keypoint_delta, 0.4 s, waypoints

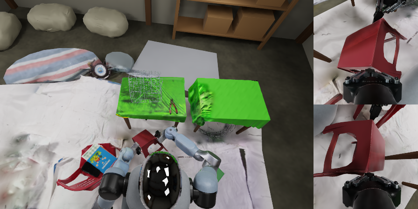R 1 1459 432, -43 88 19, -62 -44 65, 0. L -131 1462 319, 24 91 34, 72 7 -69, 0. Camera 1773, 1 88 47, 100 -1 0

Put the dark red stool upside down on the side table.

R505493479502500504506501508 L512492528519497488523499492
